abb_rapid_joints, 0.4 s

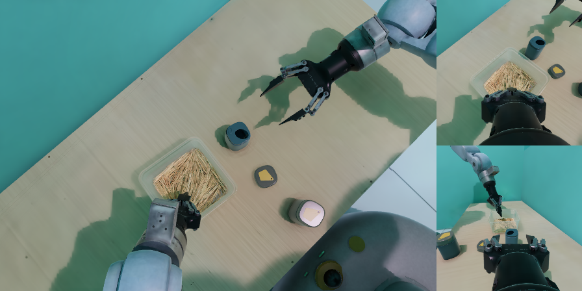R joints -43 52 9 60 22 14 -68, 491 -191 120, 30 88 -38, 95 -32 0, 73. L joints -13 -54 80 -80 -68 29 8, 516 67 63, 22 -39 -89, -87 -50 1, 0. Camera 449 38 756, 12 -14 -98, -76 -65 0
T_ROB_R: MoveAbsJ [-42.9,52.4,9.4,60.4,21.7,14.2,-67.5], vmax, fine, tool0;
T_ROB_R: g_MoveTo 73.2;
T_ROB_L: MoveAbsJ [-12.7,-54.1,79.8,-79.9,-68.2,29.3,7.9], vmax, fine, tool0;
T_ROB_L: g_MoveTo 0.3;

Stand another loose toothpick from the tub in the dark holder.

T_ROB_R: g_MoveTo 73.6;
T_ROB_L: MoveAbsJ [-13.3,-47.3,77.3,-89.3,-68.6,20.5,5.5], vmax, fine, tool0;
T_ROB_L: g_MoveTo 0.0;
